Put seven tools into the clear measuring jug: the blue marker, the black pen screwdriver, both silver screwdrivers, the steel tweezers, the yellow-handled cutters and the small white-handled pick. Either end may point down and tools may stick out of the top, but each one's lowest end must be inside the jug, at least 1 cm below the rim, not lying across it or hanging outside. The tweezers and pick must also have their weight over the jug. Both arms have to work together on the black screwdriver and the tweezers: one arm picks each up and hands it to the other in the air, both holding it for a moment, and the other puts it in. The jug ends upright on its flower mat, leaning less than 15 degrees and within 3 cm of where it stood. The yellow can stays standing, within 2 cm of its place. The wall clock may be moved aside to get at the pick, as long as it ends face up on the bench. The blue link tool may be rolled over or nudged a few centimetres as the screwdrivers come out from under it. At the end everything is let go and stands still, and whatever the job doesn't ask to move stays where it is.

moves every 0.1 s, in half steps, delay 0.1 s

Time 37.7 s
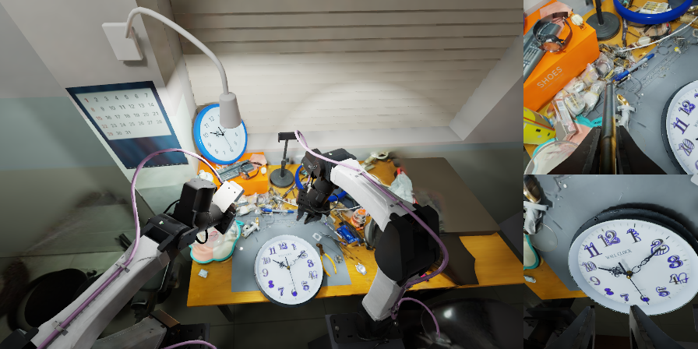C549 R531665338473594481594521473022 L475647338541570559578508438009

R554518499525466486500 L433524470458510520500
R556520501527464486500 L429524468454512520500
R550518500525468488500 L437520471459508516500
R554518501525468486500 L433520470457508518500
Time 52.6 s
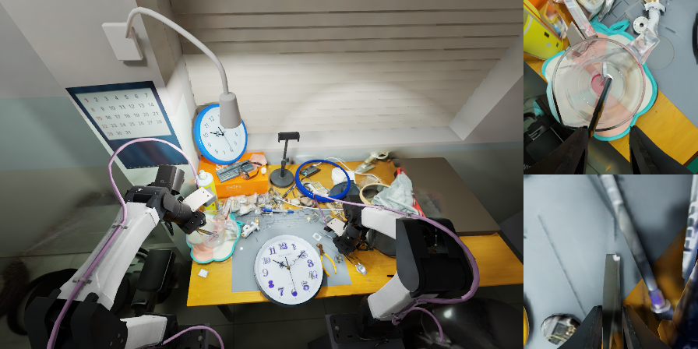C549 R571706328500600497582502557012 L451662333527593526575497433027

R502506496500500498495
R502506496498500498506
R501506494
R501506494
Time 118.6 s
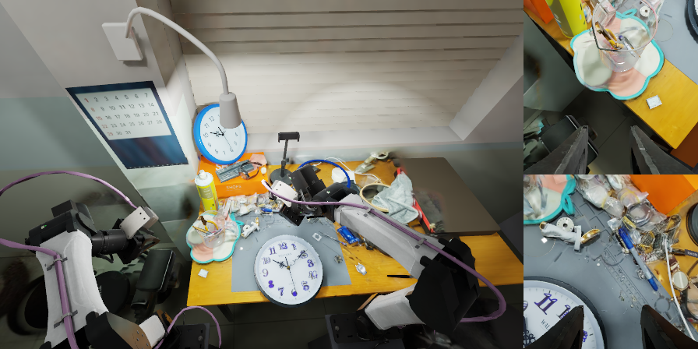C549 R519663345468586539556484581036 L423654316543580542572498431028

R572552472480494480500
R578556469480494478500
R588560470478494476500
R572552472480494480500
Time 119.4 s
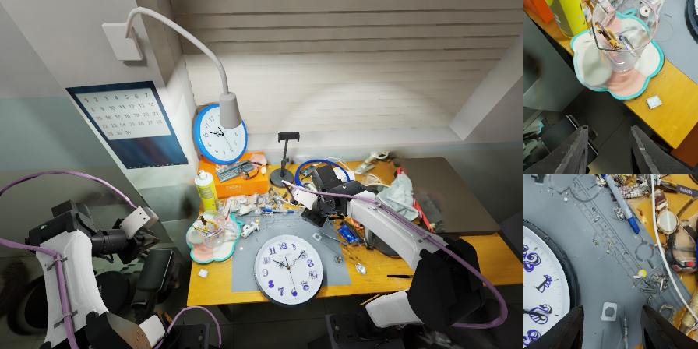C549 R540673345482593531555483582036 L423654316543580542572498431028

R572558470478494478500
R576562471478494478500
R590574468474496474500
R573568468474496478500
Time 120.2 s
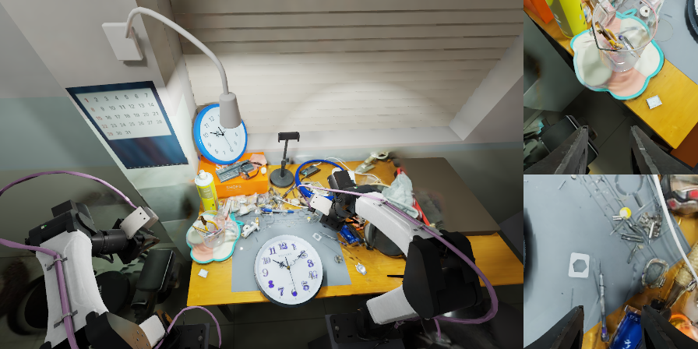C549 R557686344496597522553483583036 L423654316543580542572498431028

R530568477479496490500
R516560477479496492500
R512560475475496492500
R512552473475496494500
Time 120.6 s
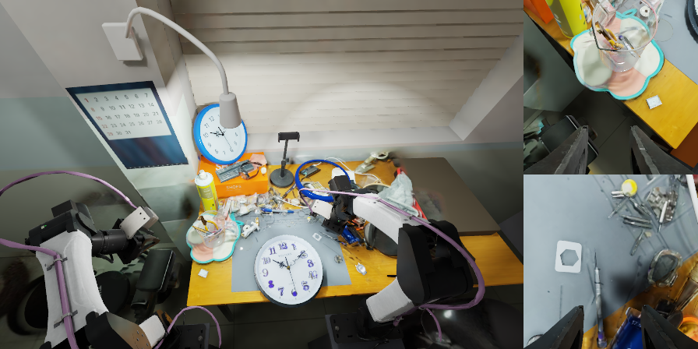C549 R560693345499598518553485584036 L423654316543580542572498431028

R512544475477496494500
R510538477480496496500
R508534479482498496500
R508534477482498496500
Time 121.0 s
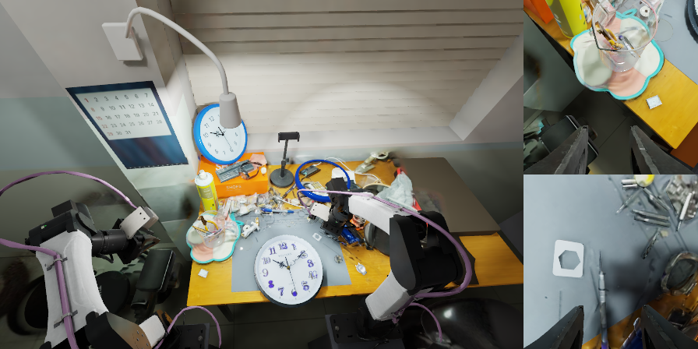C549 R560697345500599513552489585036 L423654316543580542572498431028

R510532477482498496500
R510528477484498495500
R510522477486498497500
R510518475486498497500
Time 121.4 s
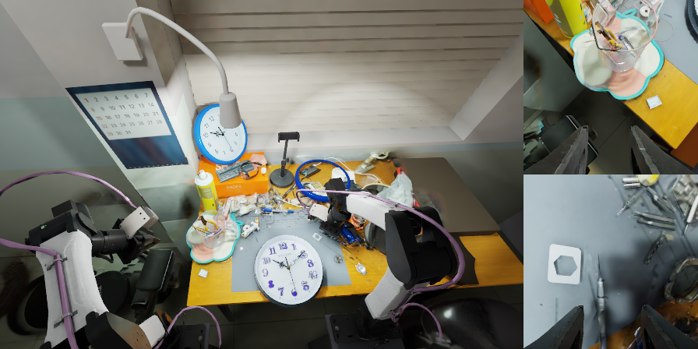C549 R560699345500599512552490585036 L423654316543580542572498431028

R510516475486498497500
R510516473486498497500
R510518473486498497500
R508516475486498497500
R506512477488498497500
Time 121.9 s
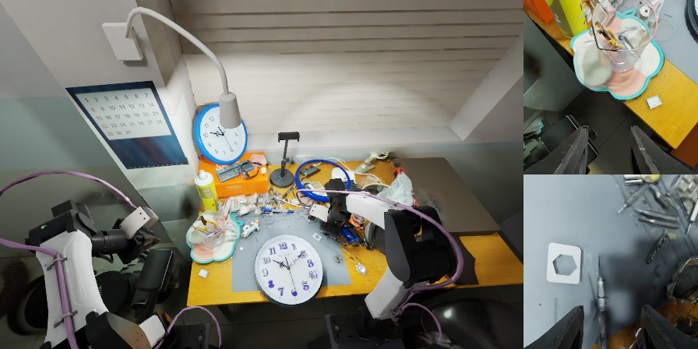C549 R560700344501600509552492585036 L423654316543580542572498431028

R505506484492498499500
R503502492
R502500496
hold
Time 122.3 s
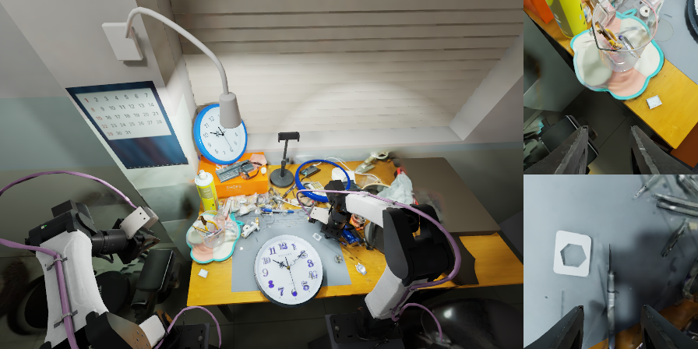C549 R561701342501600505551495586036 L423654316543580542572498431028

hold
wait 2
R500508498498502498492
R500516498494502499492
R502516498494502499485
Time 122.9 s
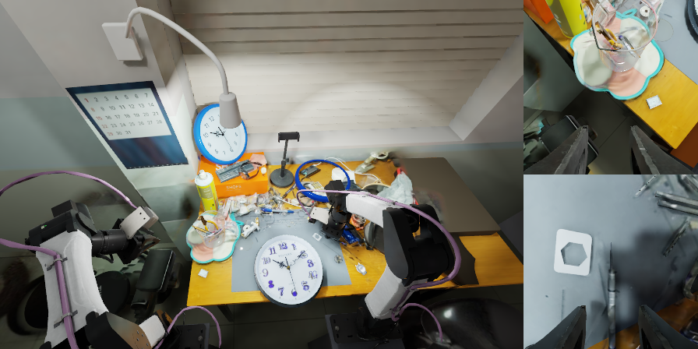C549 R561702342502600504551495586029 L423654316543580542572498431028

R502518498494502499489
R500514502496502498494
R500512504
R501514506496504498500
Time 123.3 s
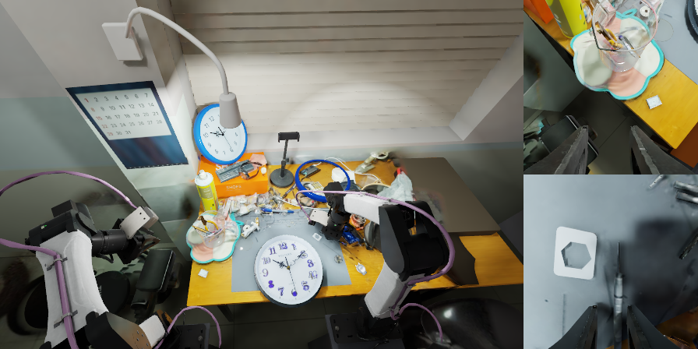C549 R561705340502600500551499586019 L423654316543580542572498431028

R499514508496504498500
R499512510
R499506508
R500506504
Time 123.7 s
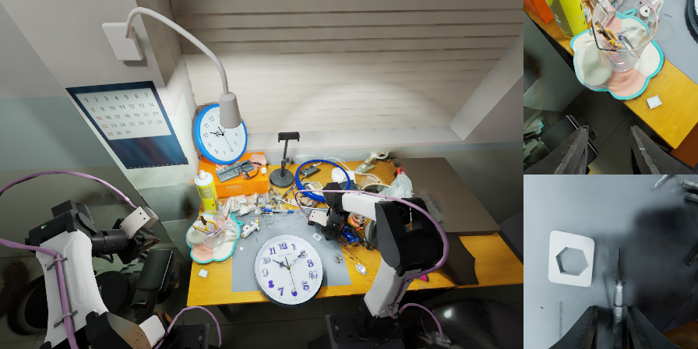C549 R561706341503600498551500586019 L423654316543580542572498431028

R500506504
R500508504
R500506504
R500506504
R500506504
R500506504
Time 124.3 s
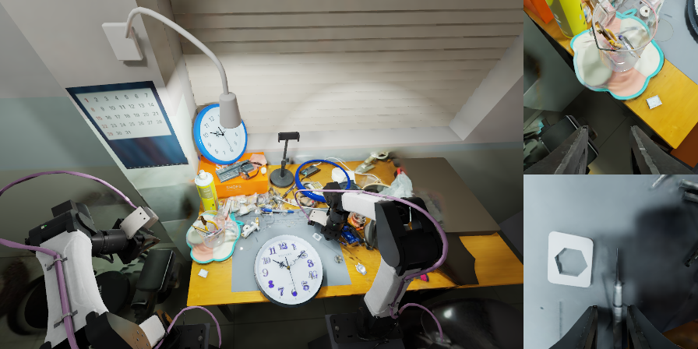C549 R561706341503600498552500585018 L423654316543580542572498431028

R500506504
R500506502
R498506502
R498506502
R500506502
R500506502500498500495
R500506502500498500495
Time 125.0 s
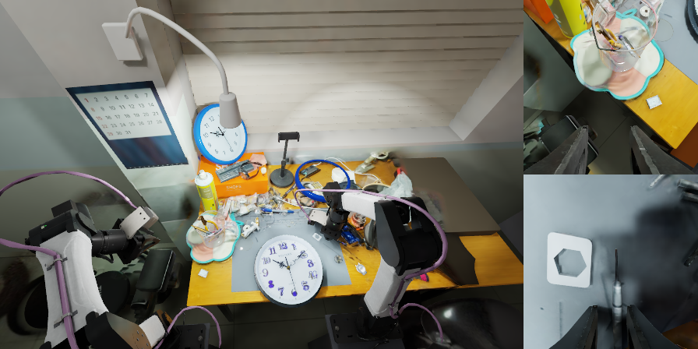C549 R561706341503600498553500585016 L423654316543580542572498431028

R500506502500498500493
R498506500500498502494
R498506498500498502495
R496506494498498502495
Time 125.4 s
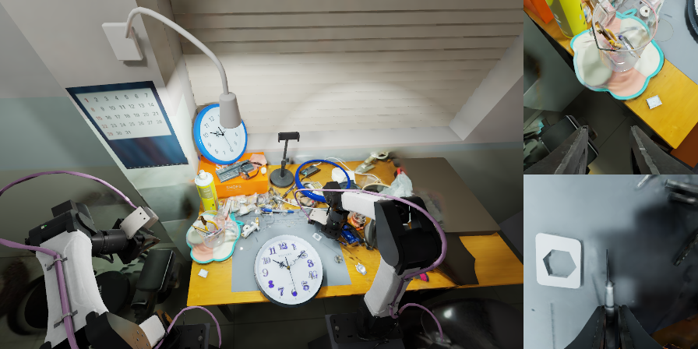C549 R562706342504600499553498585005 L423654316543580542572498431028

R495506492498498502495
R495506492
R495506492
R495506492
R495506492496498502506
R495506492
R495506492
R495506492
R495506492
R495506492
R495506492
R495506492
R495506492
R495506492
R495506492
R495506492
R495506492
R486500499498498504500
R474496506
R473470508500498504500
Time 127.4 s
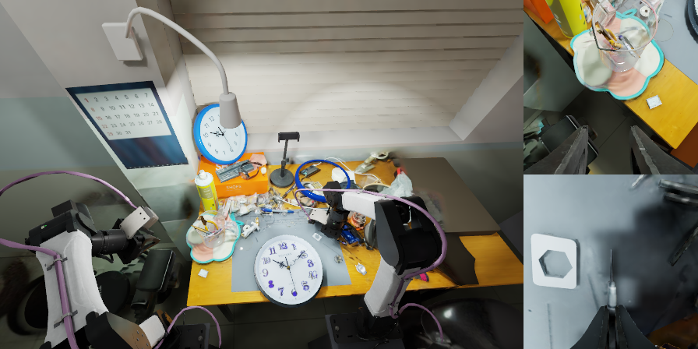C549 R562706343505600499553498585004 L423654316543580542572498431028

R471442511
R476414506
R486390503
R492406495
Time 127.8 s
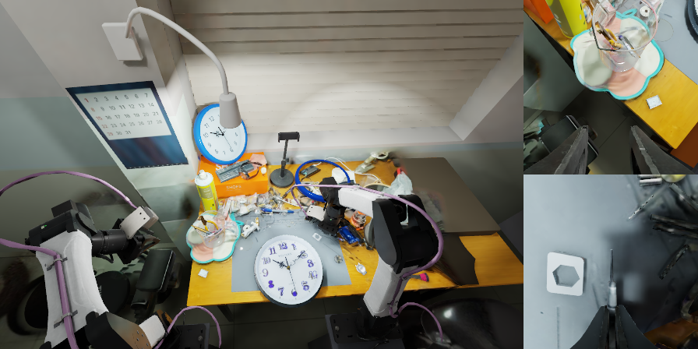C549 R559700346504600499552499586004 L423654316543580542572498431028

R495428488
R496454482
R495464484
R493466493
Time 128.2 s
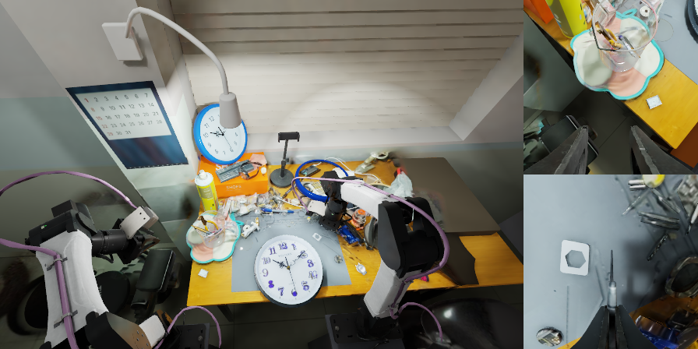C549 R559695345504600498552500585004 L423654316543580542572498431028

R494466495
R494468499
R496474502
R496486502
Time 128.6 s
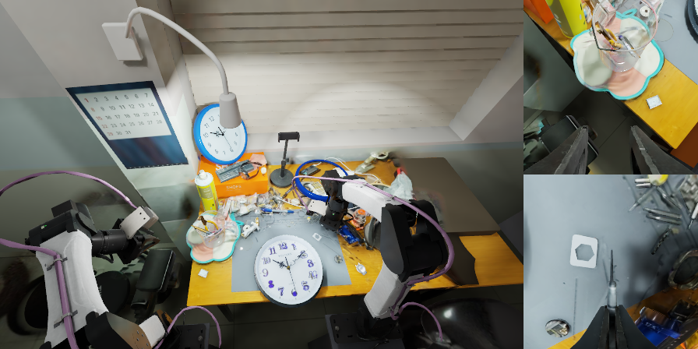C549 R558691344503600499552499585004 L423654316543580542572498431028

hold
hold
hold
hold
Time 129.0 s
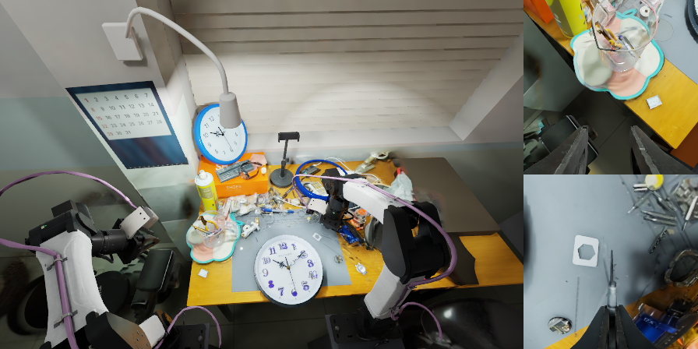C549 R558691344503600499552499585004 L423654316543580542572498431028

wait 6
R466476501505500508500
R430448502509500515500
R400422503514500521500
R390404501518502527500
R391404497516504527500
